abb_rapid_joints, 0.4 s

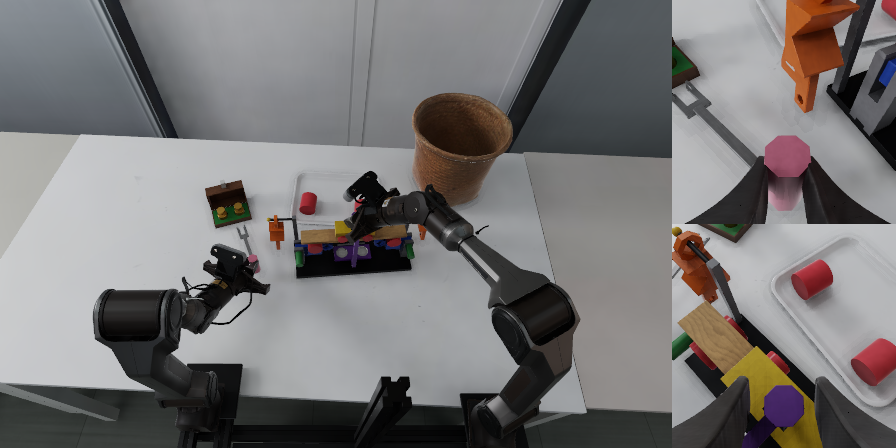R joints 34 100 -80 27 38 -39, 382 -1 196, 39 53 -75, 80 -59 0, 39. L joints 3 90 -11 31 -46 -15, 309 245 74, 81 -28 -51, -33 -94 0, 22. Camera -141 24 937, 56 2 -83, 6 -100 2
T_ROB_R: MoveAbsJ [34.1,99.8,-79.6,26.7,37.6,-39.1], vmax, fine, tool0;
T_ROB_R: g_MoveTo 38.8;
T_ROB_L: MoveAbsJ [3.2,89.8,-10.8,30.7,-46.2,-14.7], vmax, fine, tool0;
T_ROB_L: g_MoveTo 21.7;

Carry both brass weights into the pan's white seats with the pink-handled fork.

T_ROB_R: g_MoveTo 39.2;
T_ROB_L: MoveAbsJ [12.4,92.4,-19.2,50.6,-44.1,-23.8], vmax, fine, tool0;
T_ROB_L: g_MoveTo 0.0;
